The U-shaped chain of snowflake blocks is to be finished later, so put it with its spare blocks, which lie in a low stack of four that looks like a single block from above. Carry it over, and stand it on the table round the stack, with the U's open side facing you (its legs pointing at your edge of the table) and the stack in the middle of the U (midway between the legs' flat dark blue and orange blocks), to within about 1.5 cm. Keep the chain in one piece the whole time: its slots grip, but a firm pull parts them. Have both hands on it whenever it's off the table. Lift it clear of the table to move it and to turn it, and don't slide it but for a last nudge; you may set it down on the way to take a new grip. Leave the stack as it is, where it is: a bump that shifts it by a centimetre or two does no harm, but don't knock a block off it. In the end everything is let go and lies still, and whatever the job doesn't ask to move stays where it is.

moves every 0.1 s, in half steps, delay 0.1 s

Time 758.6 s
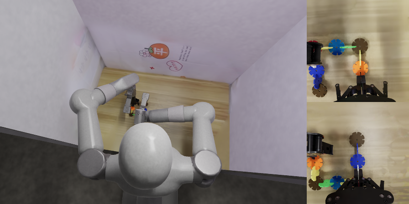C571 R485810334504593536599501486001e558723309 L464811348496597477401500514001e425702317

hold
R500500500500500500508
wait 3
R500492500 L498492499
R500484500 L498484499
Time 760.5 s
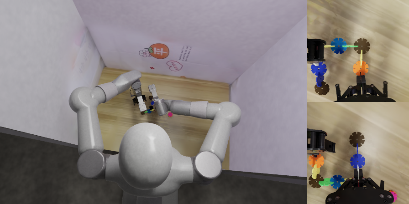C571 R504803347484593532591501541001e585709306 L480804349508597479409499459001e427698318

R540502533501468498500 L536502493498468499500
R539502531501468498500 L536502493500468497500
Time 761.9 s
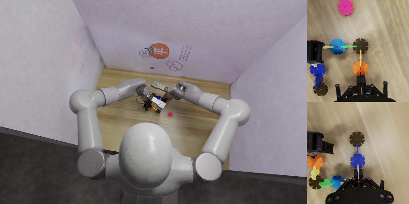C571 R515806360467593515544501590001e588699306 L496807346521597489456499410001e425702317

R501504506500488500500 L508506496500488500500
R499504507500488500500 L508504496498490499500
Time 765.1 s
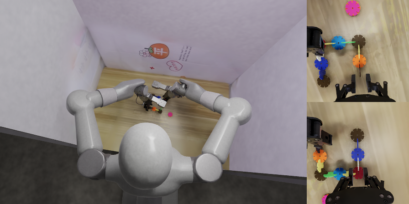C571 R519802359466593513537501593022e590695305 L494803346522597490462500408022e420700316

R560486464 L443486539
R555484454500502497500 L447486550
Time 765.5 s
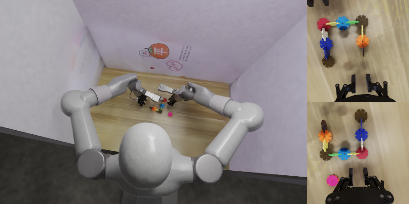C571 R529800351467594513537500593022e599692298 L484800354523597490462500407022e417698315

R506492435496502492500e530506473 L488492565498500496500
R495494442 L496496556
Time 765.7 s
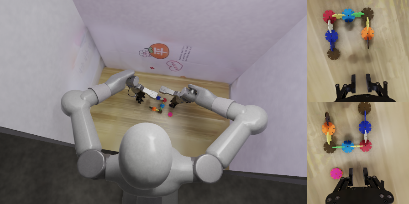C571 R531799345471595512538500592022e602692296 L482799361524597489462499408022e419698316

R474494453495500496500 L525498546498498496500e541526510
R453496459496500492500 L548498542498500493500e561530511
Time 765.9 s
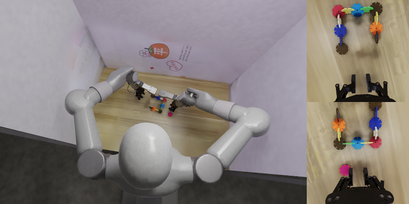C571 R529799341473596511539500592022e603692295 L484799366525596489462499407022e424701317

R450496467 L546500532499500494500
R451500481 L543500514
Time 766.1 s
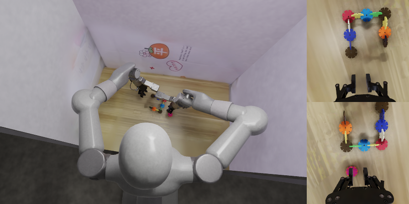C571 R524798337475596510538500592022e601693297 L489799370527596489462500408022e429703318

R454500496 L545500498
R458500502498500499500 L543500494497500497500
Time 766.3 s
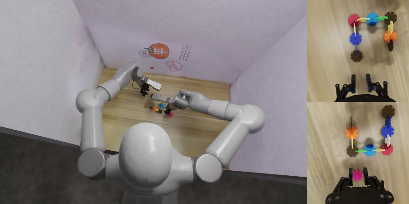C571 R519798337475596510538500592022e598694299 L493799370527596489462500408022e433704318

R466500504 L534500496
R472500503 L528500497
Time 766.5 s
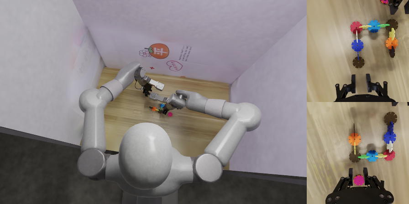C571 R516798337475596510538500592022e596695301 L496799370527595488462499408022e435704318

R483500499 L518500497
R487500500 L514500496
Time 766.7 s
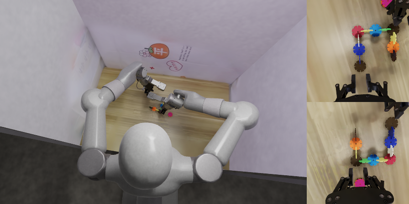C571 R514798337475596510538500592022e594695302 L498799369528595488462499408022e437705318

R487500503 L514500496
R485500506 L518500494
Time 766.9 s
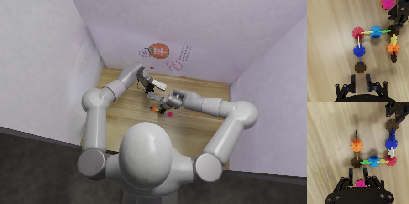C571 R513798338475596510538500592022e593696303 L500799369527595488462499408022e438705318

R485500506 L516500493
R486500504 L516500493
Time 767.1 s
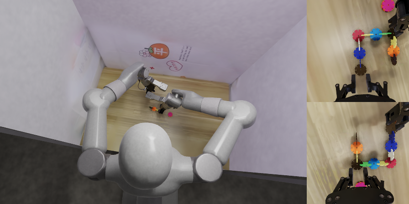C571 R511799338475596510538500592022e592696304 L501799369527595488462499407022e438705318

R489500504 L515500494
R494500501 L511500496
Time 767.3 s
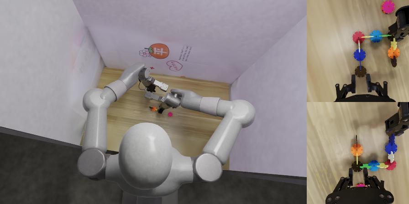C571 R510799339475596510538500592022e591696304 L502799368527595488462499408022e439705318

L504500498
hold
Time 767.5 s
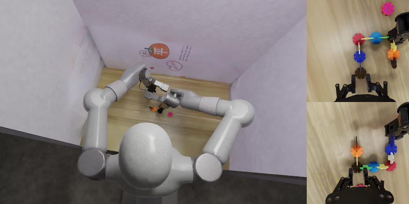C571 R510799339475596510538500592022e591696304 L502799368527595488462499408022e439705318

hold
R494518501 L507518495
R490532502498498499500 L511534493501498498500
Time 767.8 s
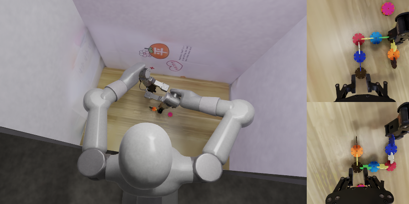C571 R510800339475596510538500592022e590697305 L503800368528595488462500407022e439706318

R492532501 L509534492
R493528499 L505528494
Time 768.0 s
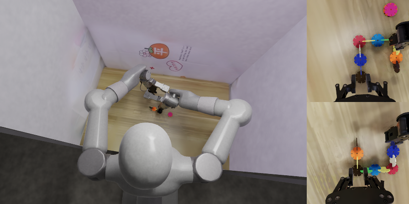C571 R509803339476597509538501593022e589699306 L504803367528595488463500407022e440707318

R494526501 L505524497
R497522500 L504522495
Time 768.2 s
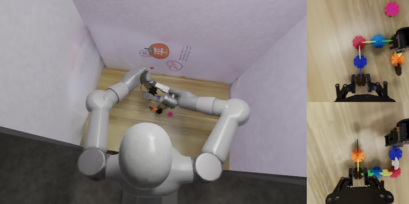C571 R508805339476597509537501593022e588700306 L505805367529595489463500407022e441709318

R497518500 L503518497
R499514502 L501514498
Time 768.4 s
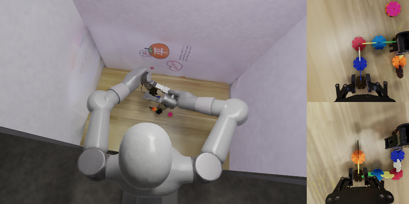C571 R508807339476597509537501593022e587701306 L505807366528595489463500407022e442710317

R499514502 L503514500
R497516503 L503514500
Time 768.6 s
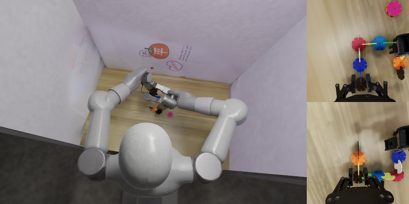C571 R507808339476597509538501593022e586702307 L505808366529595489463500407022e443711317

R497516500 L503516497
R498510499 L501510498
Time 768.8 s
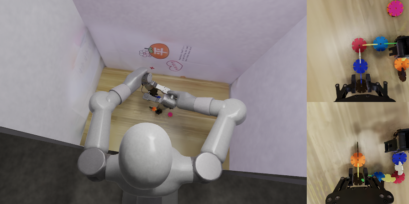C571 R507810340476597509538501593022e586702307 L506810366529595489463500407022e444712317

R500506500500500500495 L501506498499500502495
R502502501500500500495 L500502500500500500495
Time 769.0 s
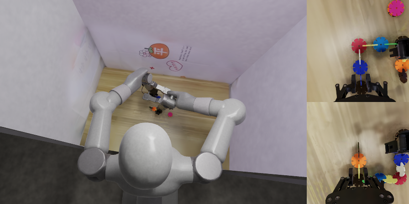C571 R507810339476597509538501593021e585703307 L506810366528595488463500407021e444712317

R502502501500500500495 L498502499500500500495
R502502501500500500495 L498502499500500500495
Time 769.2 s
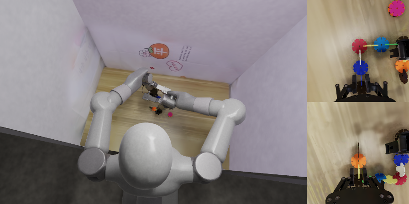C571 R507810339475597509538501593017e585703307 L506810366528595488463500407017e444712317

R502502501500500500495 L498500499500500500495
R500502500500500500495 L498500499500500500495
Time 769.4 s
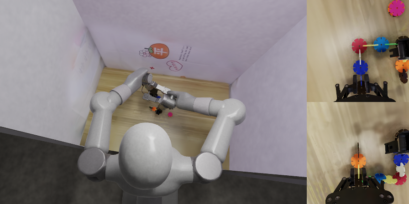C571 R507810340475597509538501593014e585703307 L506810366528595488463500407014e444712317

R500502500501500498495 L500500500500500500495
R500500500501500498495 L499500502500500500495
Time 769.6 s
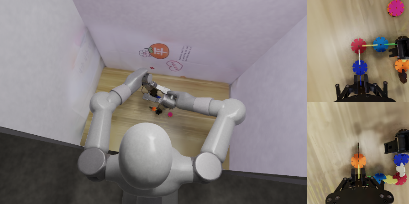C571 R507810340476597509538500593010e585703307 L506810366528595488463500407010e444712317

R500500497500500500495 L499500502500500500495
R498500499499500502495 L500500500500500500495
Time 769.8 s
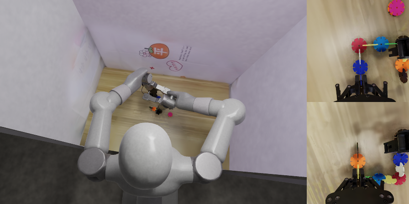C571 R507810340476597509538500593004e585703307 L506810366529595489463500407004e444712317

hold
hold
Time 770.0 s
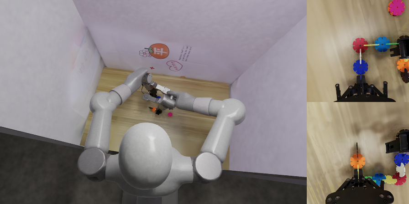C571 R507810339476597509538501593001e585703307 L506810366529595489463500407001e444712317

hold
hold
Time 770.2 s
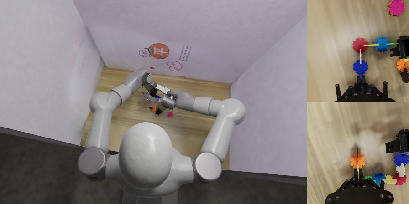C571 R507810340475597509538501593001e585703307 L506810366529595488463500407001e444712317

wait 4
R503492500 L500492500
R502484501 L500484500
R503474500501496498500 L499474502500496500500
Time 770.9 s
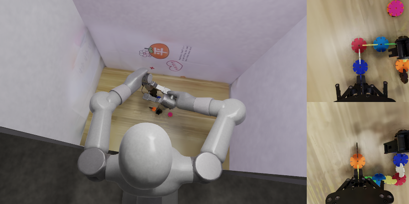C571 R507809340476597509538501593001e586702307 L506809366528595488463500407001e443711317

R504470498500492500500 L500470500500492500500
R511474499502482501500 L498474499500484500500
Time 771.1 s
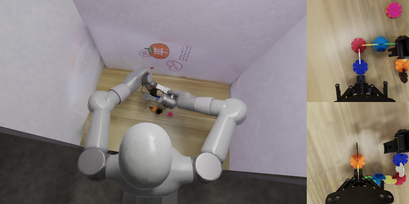C571 R507806339475597508535501594001e586700307 L506806365528595489466499406001e441709318

R520480498501476498500 L495480496501476498500
R524486496501472498500 L493486492501470498500
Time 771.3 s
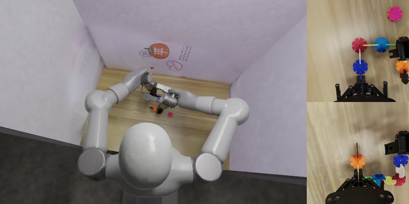C571 R509804339475597506527501596001e587697306 L505805365529595492474499403001e437708318

R524490499500468500500 L495490491500468500500
R528496497500466500500 L499492486500468500500
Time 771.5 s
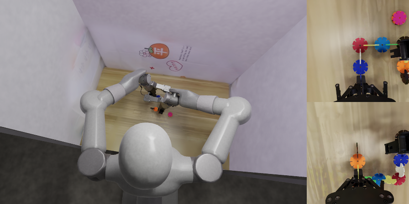C571 R511804338474596502514502599001e588694306 L504804364530595495486499401001e433707317

R530496501501466498500 L499496486501466498500
R530498501501466498500 L498500480498466499500e459528484
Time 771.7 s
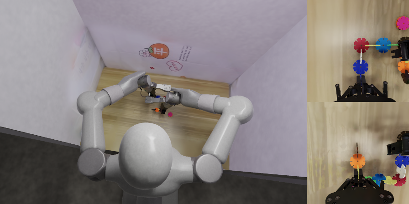C571 R514804337473596499501501600001e588691306 L504803363530595500499500400001e429709316

R529498503501466498500e509492495 L499500479498466499500e463536483
R528498500501466498500e511500493 L503500477500466497500
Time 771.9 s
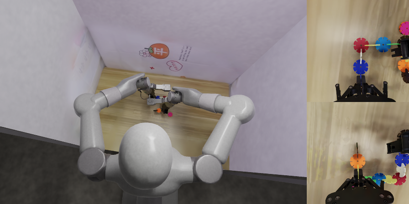C571 R517803338475597496487501599001e588690306 L504803361529595504512500401001e425712315

R527500499499468502500 L503500474500466497500
R528500500500468500500 L506500474498466499500
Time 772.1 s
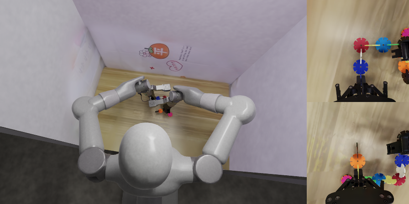C571 R520803337474596492475501597001e589689306 L504803359529595508525500403001e422716313

R530500504501468498500 L507500472498466499500
R527500501500466500500e509506495 L508500471498466499500
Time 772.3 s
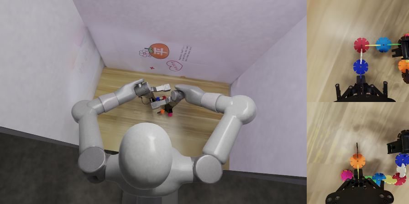C571 R523803337476596490463501593001e589689306 L504803357527595512537501407001e420722310

R527500501500466500500e512514494 L511504468498466499500e496560466
R525502497499468502500 L514504467500466497500e502558466
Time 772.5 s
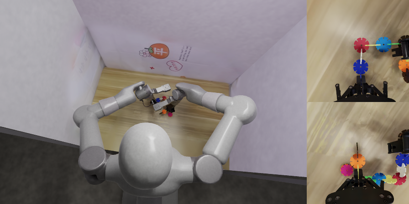C571 R526803337477597487451501587001e590689305 L505803354526595515550500413001e420728306

R524500499500468500500 L514502467500468497500
R527502499501466498500 L516502464497466497500
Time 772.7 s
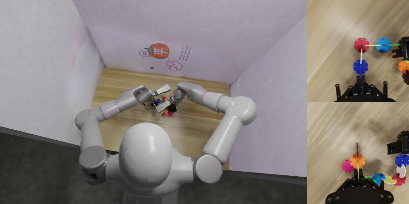C571 R529804337479596484441501581001e590689305 L505803351524595519560501420001e421734302

R526500500501466498500e505512497 L518502465498466499500e518546468
R526500500500466500500e508518496 L521502465500466497500e516528480
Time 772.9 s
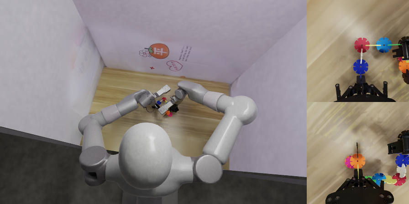C571 R532803337483597482430501571001e590690305 L507804348521595521570500429001e422739299

R521502499499468502500 L518502465500466500500
R523504498500468500500 L520506462500468500500
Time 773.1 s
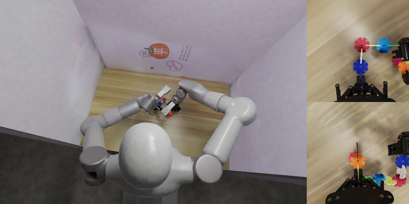C571 R534803337484597479422500563001e591691305 L508804345518595524579501438001e424742297

R523504498500466500500 L526504462498468499500e520508498
R523502498500466500500 L524504460498466499500e521500506
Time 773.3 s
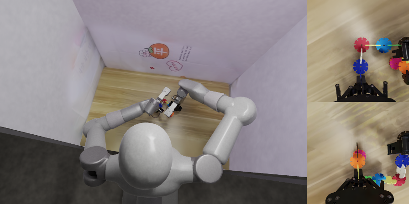C571 R537804336487596477415500552001e590691305 L511804341516595525586499449001e427744296

R521502499500466500500e503514500 L522500466502468501500
R513500500500480500500e505516497 L516500477500482500500
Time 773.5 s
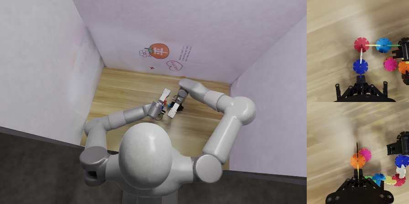C571 R540804336490597476408501540001e590692305 L513805336513596527592498461001e428742298

R507502498499486502500 L510498490503486503500
R508502499500478500500 L512502482500478500500e519446546
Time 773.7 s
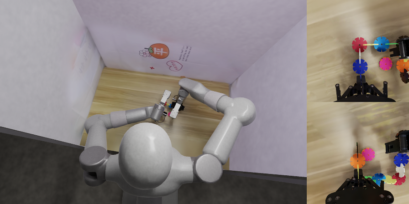C571 R541804336491596475406500535001e590693305 L515805335511596527594499466001e430738302

R507504501500480500500 L511500486503480503500
R501502498500490500500 L504498498503490503500
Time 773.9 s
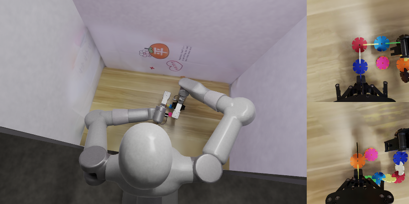C571 R542804336493597475404500528001e590693305 L516805333509595529596499474001e432734306

R503502500500490500500 L504500495502490501500
R502502501500484500500 L505502494500484500500e519470521
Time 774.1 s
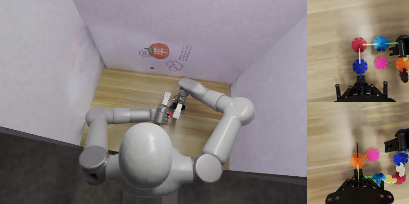C571 R542805336494597475403500525001e589693305 L516805332508595529597499477001e434732308

R502504501500484500500 L506502492502486501500
R500504500500484500500 L505502497502486501500
